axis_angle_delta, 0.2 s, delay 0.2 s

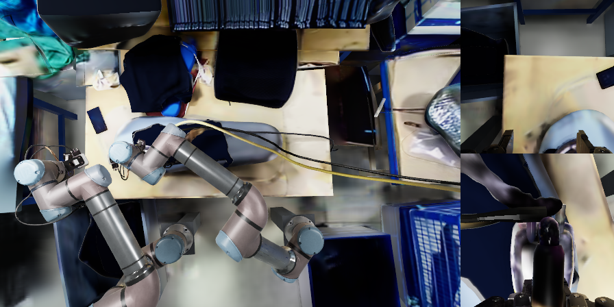R 409 408 223, 3 7 -100, -93 38 0, 31. L 347 611 353, 1 0 -100, 100 -4 1, 70. Camera 297 28 1543, 7 -1 -100, -6 -100 0

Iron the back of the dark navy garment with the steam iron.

right position: -0.1 0.6 2.7; rotation: -0.09 0.91 -0.41 0.1; gripper: 0.0
left position: 0.0 0.0 0.0; rotation: -0.14 0.99 0.00 0.1; gripper: 7.0
